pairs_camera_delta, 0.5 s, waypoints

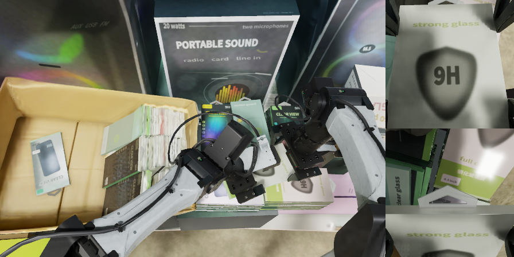R 231 81 704, -22 52 83, 31 84 -44, 96. L 149 105 692, 63 16 76, 30 85 -43, 98. Camera 1537, 0 -47 -88

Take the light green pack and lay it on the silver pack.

R: position x=+0 y=+1 z=+0 rotation rx=+0.0 ry=+0.1 rz=-0.3 grip=-13 | L: position x=-1 y=+1 z=+0 rotation rx=-0.2 ry=-0.2 rz=+0.0 grip=-15
